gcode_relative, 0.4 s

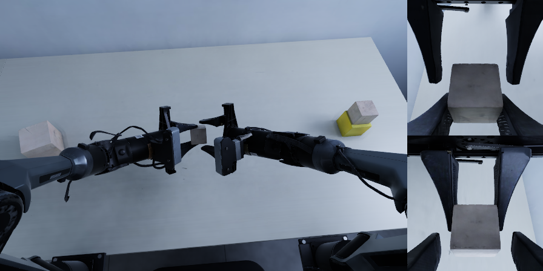R 295 -21 142, 44 77 -47, 72 2 70, 65. L 301 12 134, 39 -83 -40, -72 0 -70, 39. Camera 8 3 694, 46 -3 -89, -7 -100 0

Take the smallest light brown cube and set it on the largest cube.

T1 G91 G1 X-10.3 Y-21.7 Z10.8 A0.6 B0.2 C-1.3 S68.0
T2 G91 G1 X-5.5 Y19.9 Z4.5 A-1.0 B0.6 C2.0 S27.5
